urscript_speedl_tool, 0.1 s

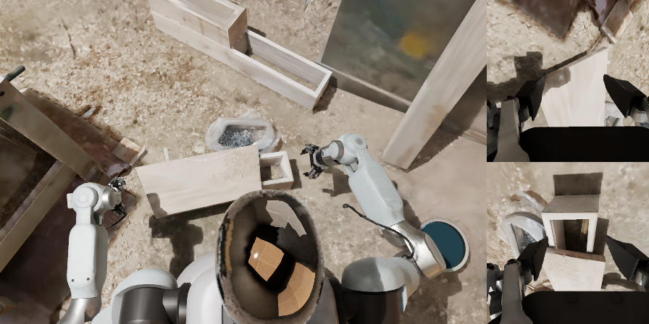R 227 1322 470, -33 93 17, 9 21 -97, 71. L -398 1281 339, 3 95 30, -6 -30 95, 71. Camera 1552, 1 94 34, 100 -1 0

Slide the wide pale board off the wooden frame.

speedl(in_tool([0.000, 0.000, 0.000, 0.00, 0.00, 0.00]), a=5) # right
rq_move(61) # right
speedl(in_tool([-0.006, 0.031, 0.090, 0.31, -0.25, -0.66]), a=5) # left
rq_move(61) # left
